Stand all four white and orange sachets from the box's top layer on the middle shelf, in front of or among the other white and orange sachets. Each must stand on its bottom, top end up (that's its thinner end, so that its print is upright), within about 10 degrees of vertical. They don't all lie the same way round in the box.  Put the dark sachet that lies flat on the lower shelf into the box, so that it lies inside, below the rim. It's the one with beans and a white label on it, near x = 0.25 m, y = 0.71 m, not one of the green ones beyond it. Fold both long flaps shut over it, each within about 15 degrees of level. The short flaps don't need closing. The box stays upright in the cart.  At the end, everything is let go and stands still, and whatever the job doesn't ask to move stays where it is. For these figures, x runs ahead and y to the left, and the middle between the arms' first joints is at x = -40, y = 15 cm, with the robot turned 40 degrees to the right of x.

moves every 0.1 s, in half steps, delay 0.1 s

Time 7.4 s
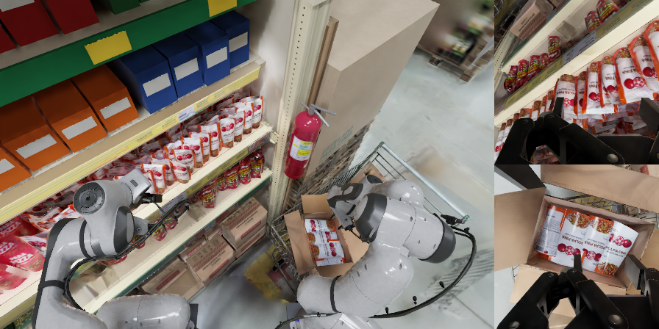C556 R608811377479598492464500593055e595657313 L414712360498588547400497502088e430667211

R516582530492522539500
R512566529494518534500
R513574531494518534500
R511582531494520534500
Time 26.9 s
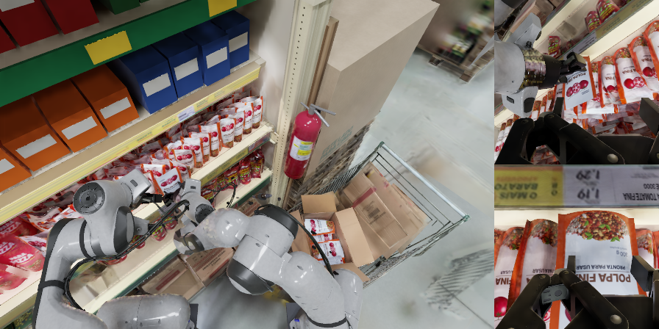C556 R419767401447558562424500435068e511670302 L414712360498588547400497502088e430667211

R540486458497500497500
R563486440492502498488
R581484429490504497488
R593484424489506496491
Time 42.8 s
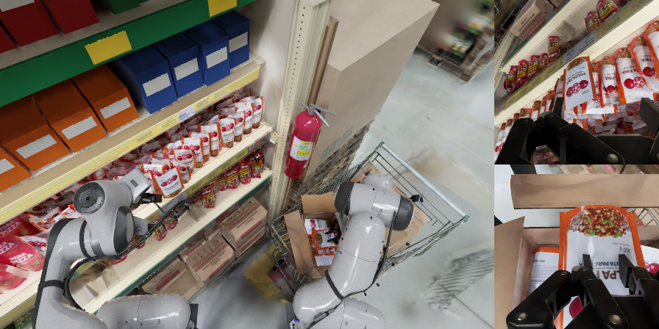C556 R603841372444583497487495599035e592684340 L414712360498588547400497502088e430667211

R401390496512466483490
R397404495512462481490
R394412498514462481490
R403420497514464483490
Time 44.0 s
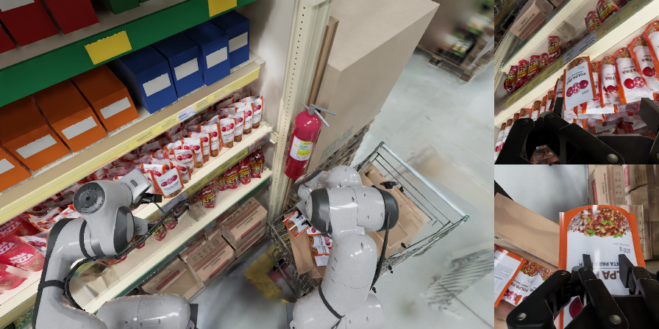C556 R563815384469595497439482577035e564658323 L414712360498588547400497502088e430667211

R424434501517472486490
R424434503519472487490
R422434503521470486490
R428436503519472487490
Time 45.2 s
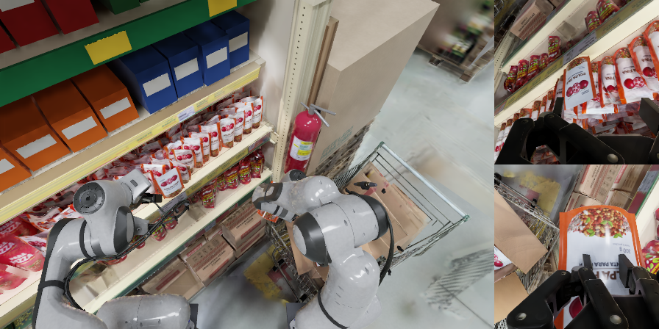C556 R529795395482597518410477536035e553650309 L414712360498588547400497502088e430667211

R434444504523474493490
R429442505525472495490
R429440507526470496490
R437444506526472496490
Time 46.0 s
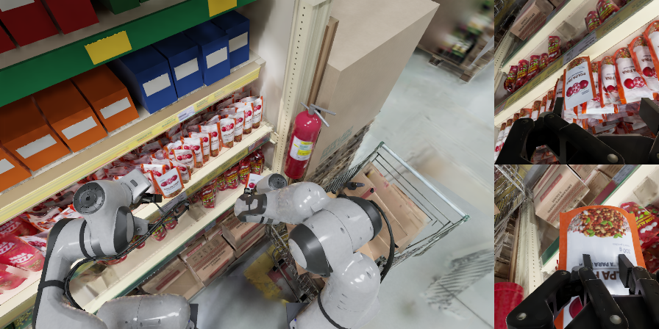C556 R509785401480591536403476507035e549649305 L414712360498588547400497502088e430667211

R430440516530466497490
R440444517528470496490
R438444523528470496490
R435444528532468498490
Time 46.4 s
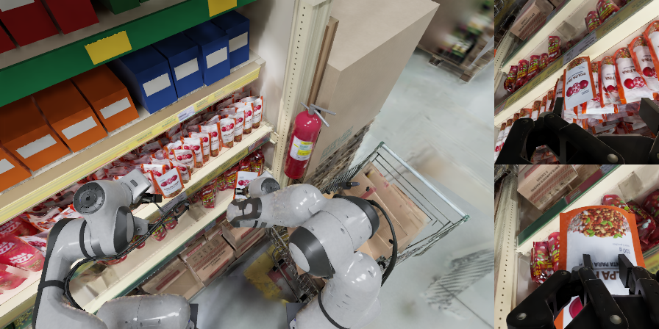C556 R497778403474586545403477488035e549649305 L414712360498588547400497502088e430667211

R444452526528472498490
R439454529530470499490
R433454533532468498490
R439460529528472496490
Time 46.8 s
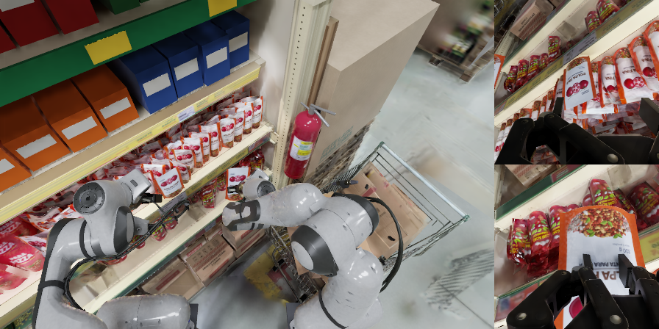C556 R489772405468580551406480474035e550650307 L414712360498588547400497502088e430667211

R430458528530470497490
R421452530532466498490
R431456527530470499490
R428454530532470499490
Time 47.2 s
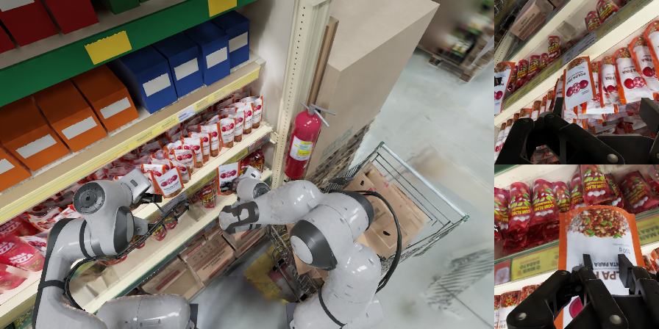C556 R478766409461572557411485457035e550652311 L414712360498588547400497502088e430667211

R425450533534468498490e487518527
R432456529530470497490e487516523
R428462536528474498490
R419466544525476500490
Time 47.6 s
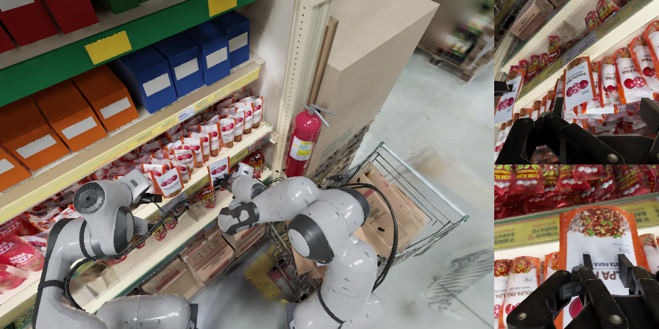C556 R471762412454565560417491445035e549654315 L414712360498588547400497502088e430667211

R409466551527476500490
R427472540521480498490
R433486548517486499490
R438494552513490498490
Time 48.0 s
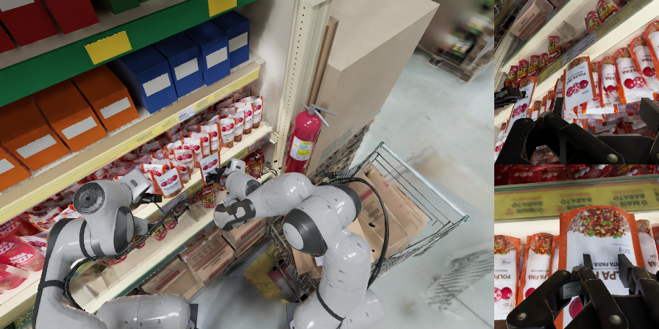C556 R461759418449560561422496438035e546658320 L414712360498588547400497502088e430667211

R438498556511492499490
R443498547509494499490
R453506538507494498490
R461510530508494496490
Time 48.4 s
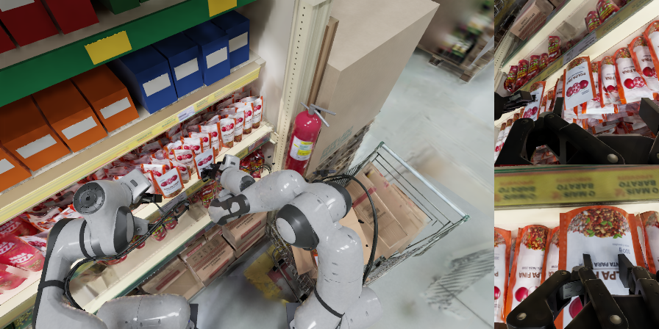C556 R455761425447558562423497437035e543663324 L414712360498588547400497502088e430667211

R468510523506496495490
R472504516506496495490
R476502511505496497490
R479500506505496497490
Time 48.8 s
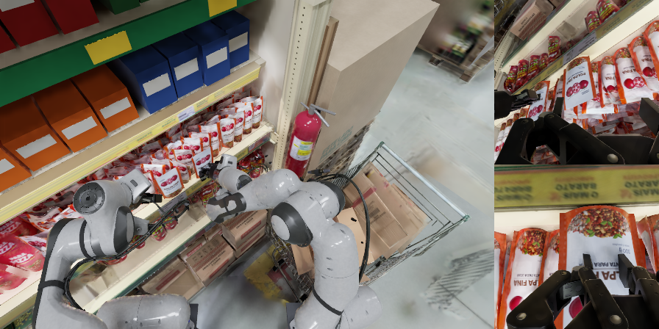C556 R453765428447558562423497436035e541667328 L414712360498588547400497502088e430667211

R482500505505496497490
R484502503505496497490
R485506502505496497490
R485506500506496495490
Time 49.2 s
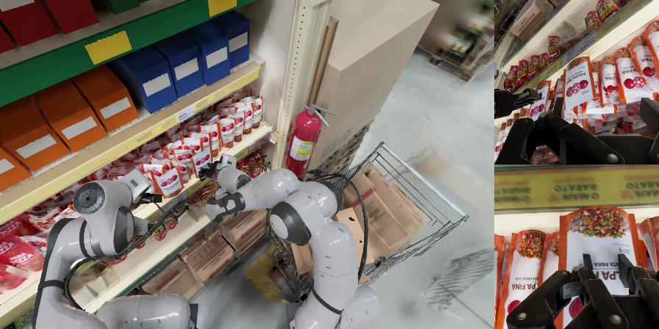C556 R452766429447558562423497437035e540668329 L414712360498588547400497502088e430667211

R485506500506496495490
R486506498505496497490
R486506498505496497490
R487506496503496497490
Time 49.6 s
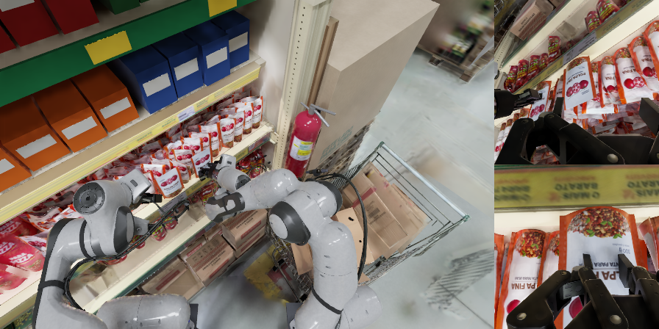C556 R452766429447558562423497436035e540669329 L414712360498588547400497502088e430667211

R487506496503496497490
R489506496
R490506497
R493506496
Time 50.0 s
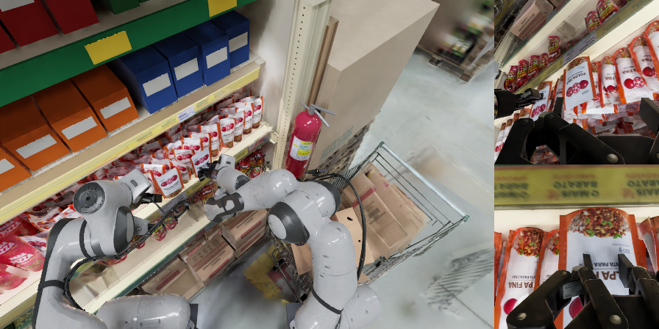C556 R451766429447557562424499436035e539669329 L414712360498588547400497502088e430667211

R497506497
R501506496
R503506497
R503506497
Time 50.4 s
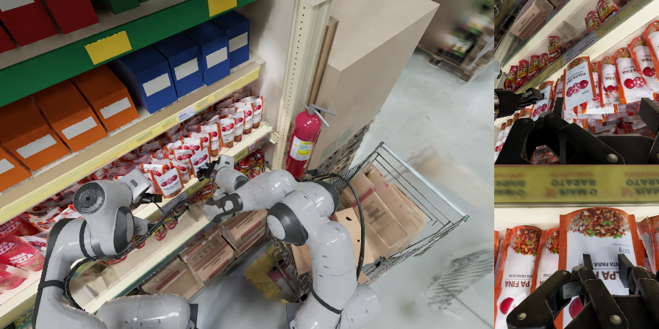C556 R450766429447557562424499435035e539670329 L414712360498588547400497502088e430667211

R503506497499500497533
R503506497499500497533
R503506497498500499533
R503500499500500500526
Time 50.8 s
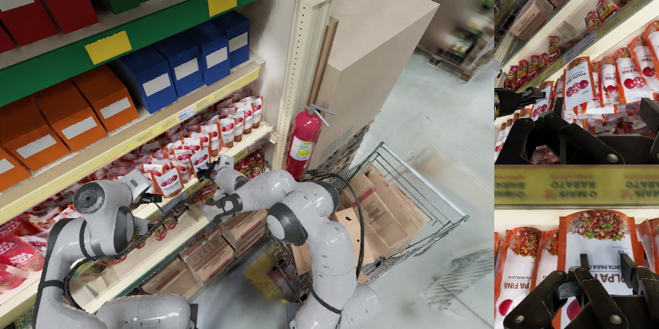C556 R450768428447558562424500435050e538670329 L414712360498588547400497502088e430667211

R503488503500502500517
R503480505502502501509
R503480505
R503484503
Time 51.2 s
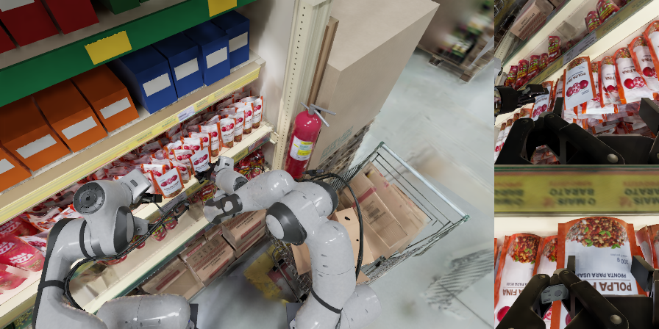C556 R450768428447558562424500435068e538670329 L414712360498588547400497502088e430667211

R503488499
R503492497
R501498496
R504502495
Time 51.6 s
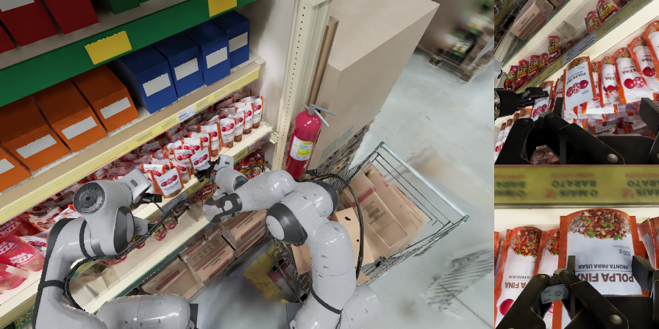C556 R450766429447557563424500435068e538670329 L414712360498588547400497502088e430667211

R504504495
R522500476497498497500
R539492456495498496500
R557488438490500497511
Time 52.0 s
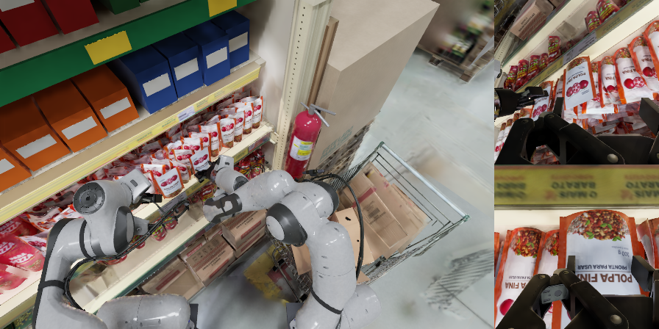C556 R451766428447558562424500435068e539669328 L414712360498588547400497502088e430667211

R573484428488504498511
R579484420484504499509
R560488435487504500500
R564502443480508502500
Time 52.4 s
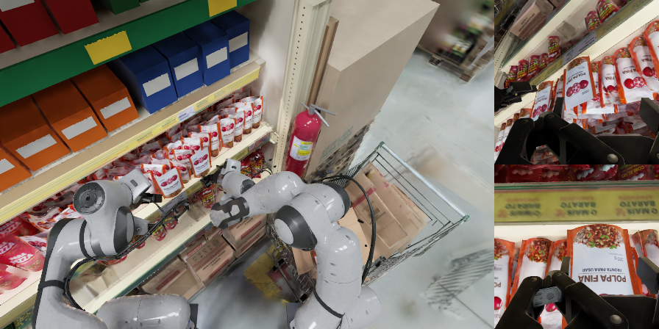C556 R461765419450562561422499437079e544662323 L414712360498588547400497502088e430667211

R569516448475514507500
R572524451470516509500
R579532456469518511500
R582534461467520513500
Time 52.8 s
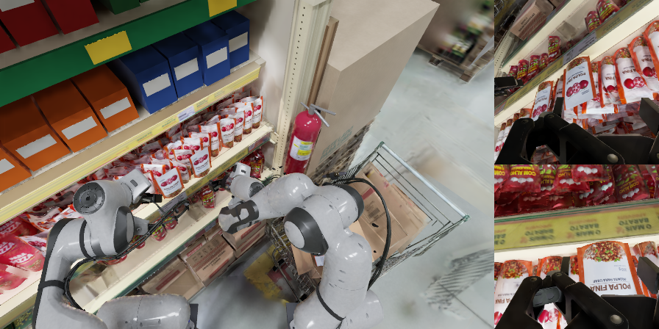C556 R472768413453568557418490444079e550657319 L414712360498588547400497502088e430667211

R572532464469520511500
R570530465469520511500
R568530465469522513500
R561526467471520512500
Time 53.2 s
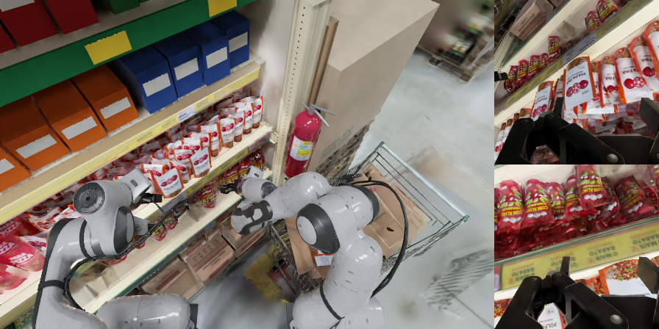C556 R484775409456574551413479456079e558655319 L414712360498588547400497502088e430667211

R565526466471520514500
R567528467469522513500
R561524471471520514500
R563526472471522514500
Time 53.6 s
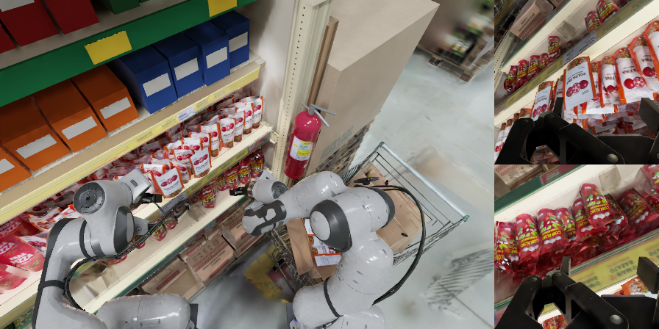C556 R494780405458579545410470468079e565655318 L414712360498588547400497502088e430667211

R563528472471524514500
R554526475472522514500
R554528475474522517500
R555528477472524516500
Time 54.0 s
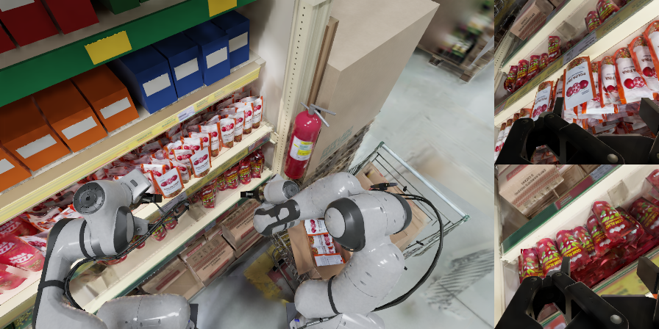C556 R507785400461584538408464484079e574654317 L414712360498588547400497502088e430667211

R552526481474524517500
R554526481474524515500
R556526482474526515500
R552524483477526514500
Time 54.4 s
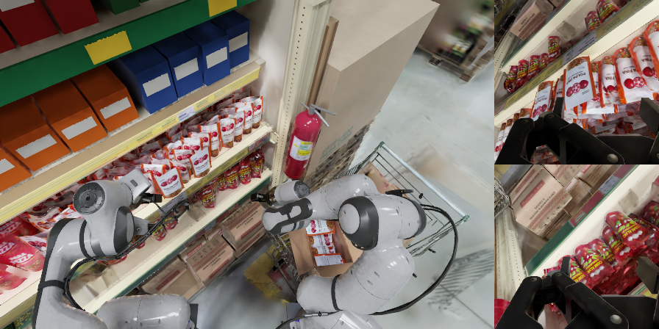C556 R518791396462587531408460501079e583655316 L414712360498588547400497502088e430667211

R553524483477528512500
R556524482476528511500
R553522485476528509500
R557524486476530509500
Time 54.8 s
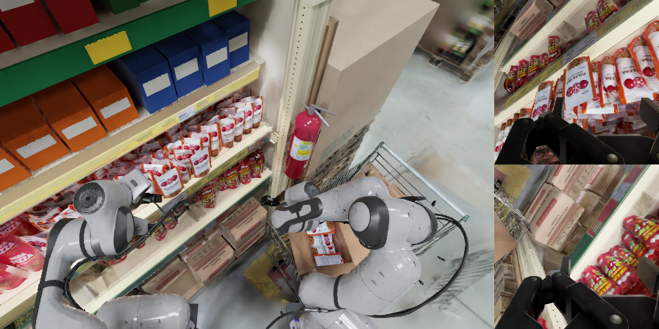C556 R530797392464590525410459518079e589656315 L414712360498588547400497502088e430667211

R559526487477532507500
R559526487477530505500
R563530486478532504500
R567530485477532501500
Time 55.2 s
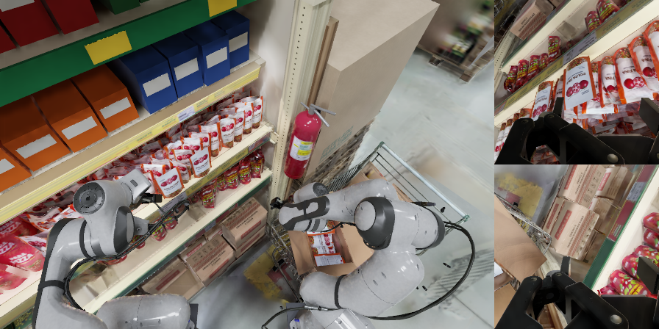C556 R540802387467593518414462535079e592657314 L414712360498588547400497502088e430667211

R564528489479532500500
R568528490478532497500
R570528490478532495500
R564526495479530493500
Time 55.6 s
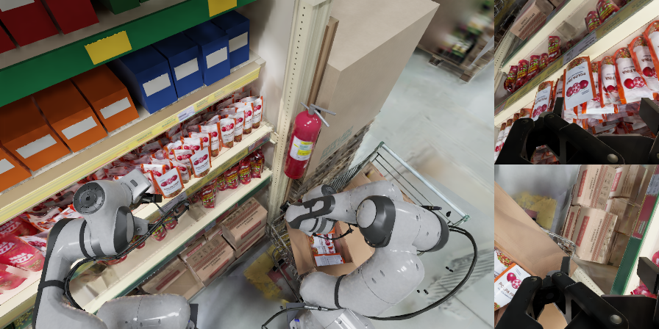C556 R552809382470595511421468552079e594657314 L414712360498588547400497502088e430667211

R566526496480530492500
R568526496478532489500
R564524497479530487500
R566524496479530485500
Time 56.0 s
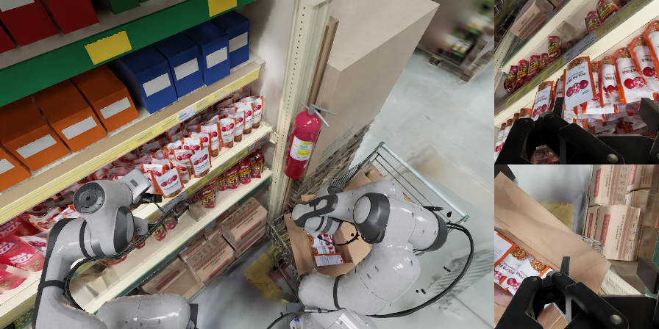C556 R564815379475597504428479566079e592658316 L414712360498588547400497502088e430667211

R567526494478530485500
R563524494481528486500
R565528493480528483500
R570534490478530483500
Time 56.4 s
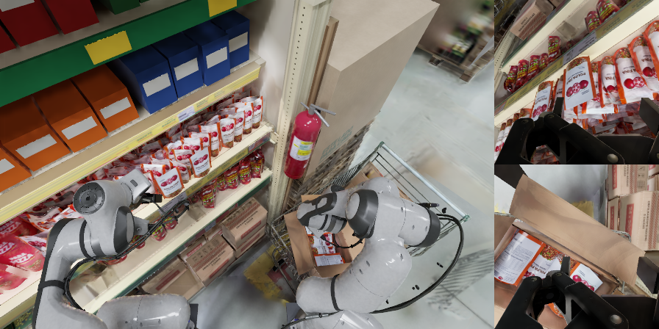C556 R576820375483599496439492579079e588659319 L414712360498588547400497502088e430667211

R563532493480526483500
R566538491480526483500
R568546490478528483500
R564548491479526485500
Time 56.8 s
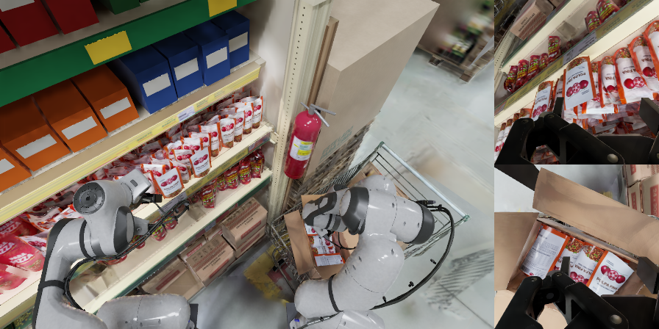C556 R586822372490599490449504586079e586660321 L414712360498588547400497502088e430667211

R568554490478526483500
R571558489476528482500
R566556491478526483500
R566560489478526483500
